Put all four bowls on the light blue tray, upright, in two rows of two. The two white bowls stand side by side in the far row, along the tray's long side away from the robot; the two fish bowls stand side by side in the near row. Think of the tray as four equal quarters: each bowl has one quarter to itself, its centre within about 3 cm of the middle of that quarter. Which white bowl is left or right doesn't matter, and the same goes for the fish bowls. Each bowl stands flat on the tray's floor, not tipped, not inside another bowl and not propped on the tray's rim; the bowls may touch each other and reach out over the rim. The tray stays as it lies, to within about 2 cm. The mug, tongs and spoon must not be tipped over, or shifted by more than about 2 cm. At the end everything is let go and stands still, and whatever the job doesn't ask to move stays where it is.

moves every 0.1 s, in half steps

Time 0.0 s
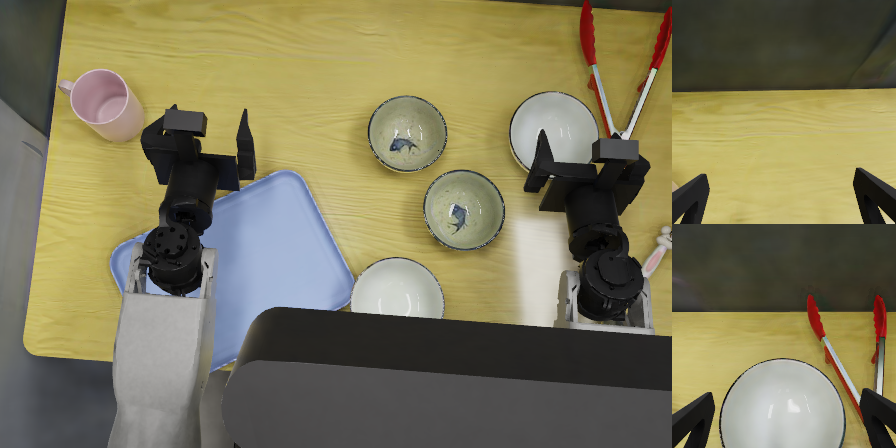C580 R574715318505538593600501494090e557701160 L456714327509537592600500490089e446701167

R500500500500500500460 L492486497502500500500
R502500498500500500460 L481472494504500500500
R502500498500500500462 L463440487510500499500
R502502498500500500482 L446420480514498499500
Re518498497 L442408477516498501500
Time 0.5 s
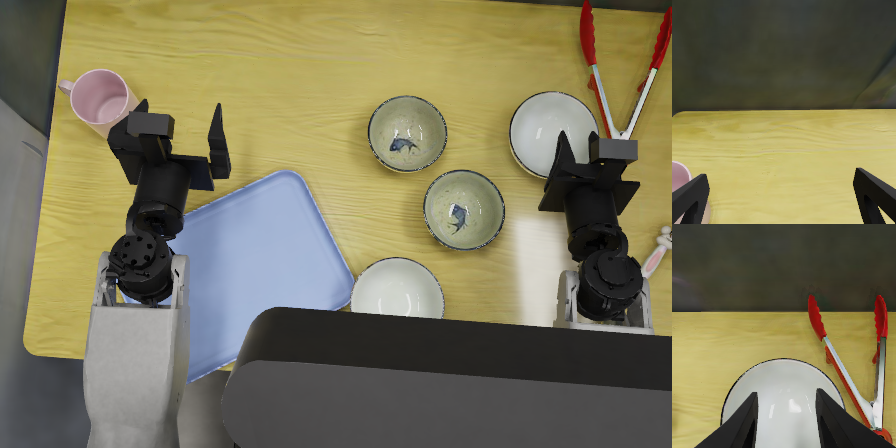C580 R573715318505538593600501494035e557701160 L447701324509530595600499491089e443699165

Re520498496 L446408476514500499500
L446408478514500499500
L442406479516500501500
L446408478516500499500
L444408477514498499500
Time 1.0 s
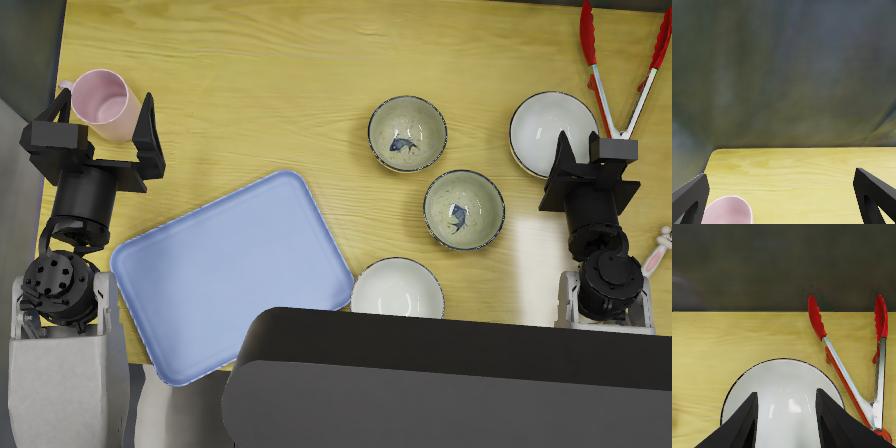C580 R574715318505538593600501495035e559701160 L433678319509516598600499491089e438696161

L450410478514500499500
L452414480514500499500
L465440487510500501500
L477460492506500501500
L494482497
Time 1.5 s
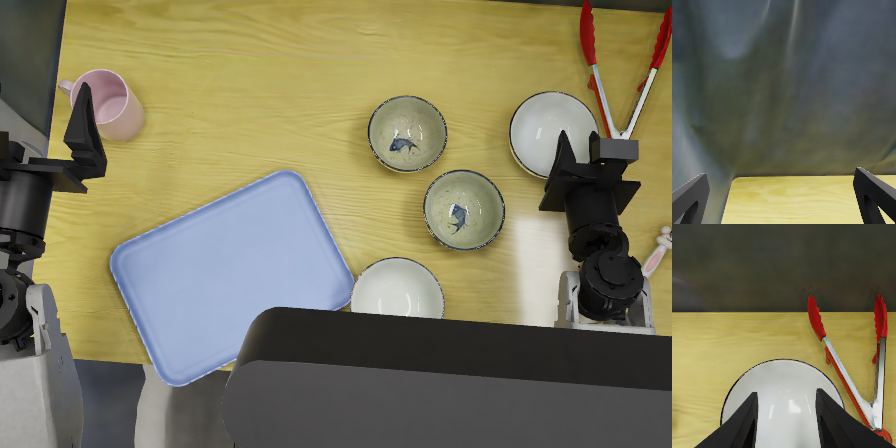C580 R574715318505537593600501494035e559701160 L423662315508507599600500492089e435695160

L498494498
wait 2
R496500500500498498500e500500500
R486500499500492498500e498500500
R468500499498484498500e496500498
R453500496496478498500e492500499
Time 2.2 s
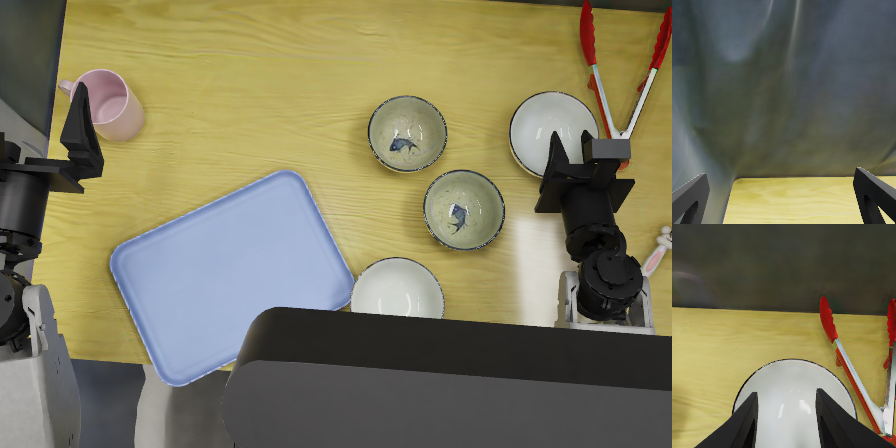C580 R571715318500537593600500500035e559701160 L423661315508507599600500492089e435695160

R441504491494474497500e490500499
R431502486492468497500e486498497
R424506478490464497500e484498497
R423510470488464497500e482498498
R419512463486462497500e482498498
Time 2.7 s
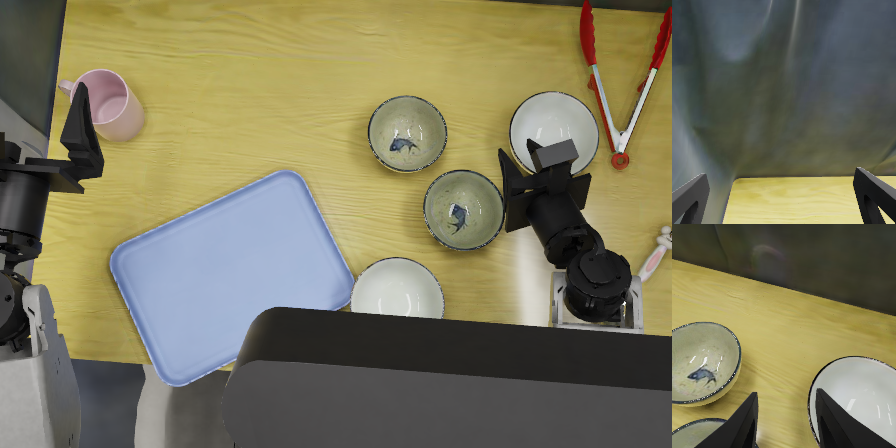C580 R551716313471546584594498533035e556701159 L423661315508507599600500492089e435695160

R420514454482460499500e482498498
R426514450480462500500e482498499
R433514445480464500500e480498498
R435512439478464500500e480498498
R445512438478468500500e482498498
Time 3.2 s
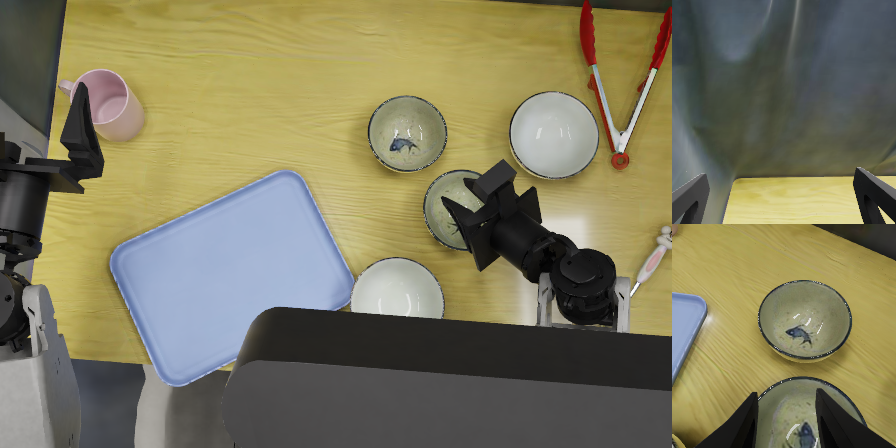C580 R533720299446559560577506564035e551701159 L423661315508507599600500492089e435695160

R451508440478472502500e482498498
R459506441478476502500e484498497
R465502445480478502500e484498499
R472500452482482501500e486498499
R479498462484486503500e488498499
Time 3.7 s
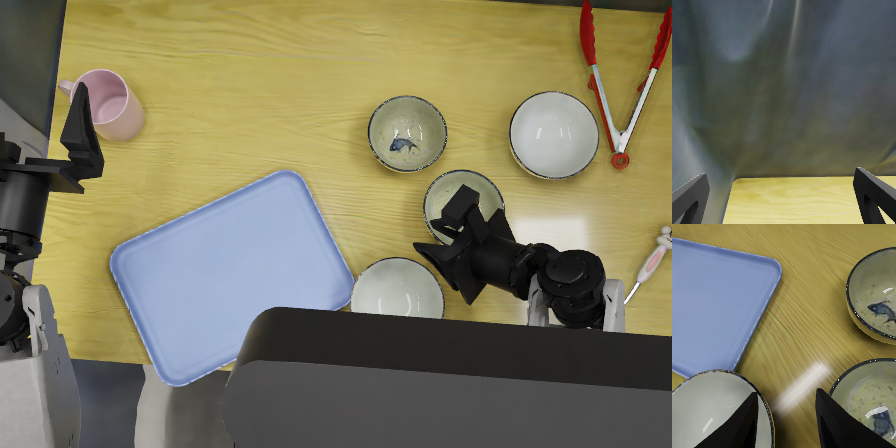C580 R524721285435567536562520576035e548700159 L423661315508507599600500492089e435695160

R484498471488490503500e492498499
R491498485494496500500e496498498
R496498494e498500498
R498500496
hold
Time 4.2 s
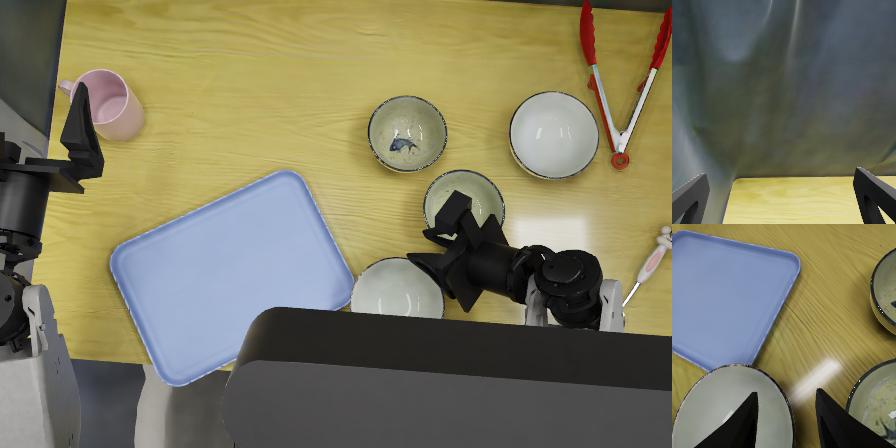C580 R522721282433567531559523577035e547700158 L423661315508507599600500492089e435695160

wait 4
R498524496
R496550494
R493570489
R491576485e514492481
R493548491e531498487
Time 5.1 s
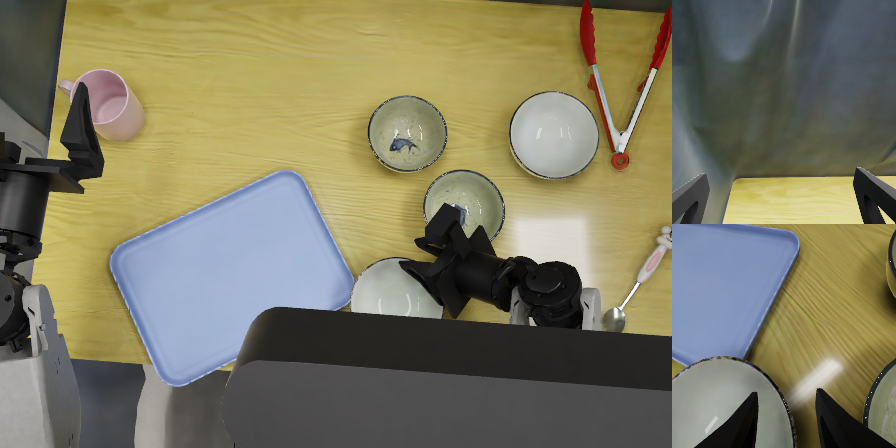C580 R520733281433567532560523577035e545698156 L423661315508507599600500492089e435695160

R497540488
R499544492
R496528496500500500465
R496514494498500500465e514500497
R498502500500500500480e516502499
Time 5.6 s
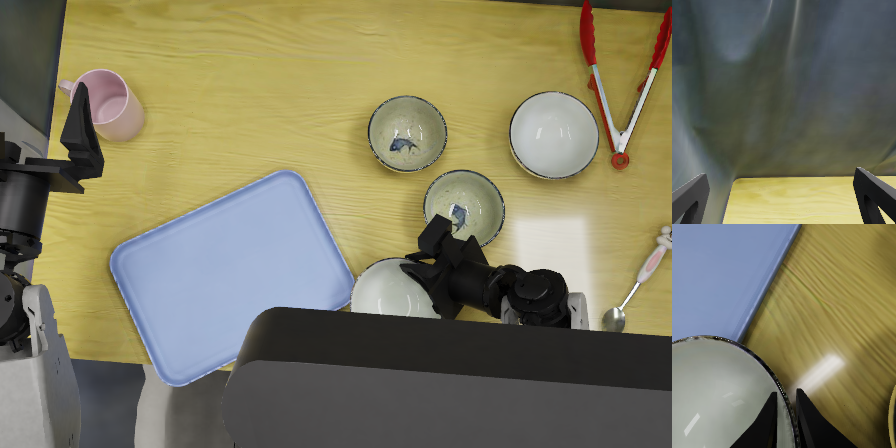C580 R520740279434568531560523577012e548698154 L423661315508507599600500492089e435695160

R498498500500498502489
R500498502500500502489
R500498500500500502489
R500480500
R500462500
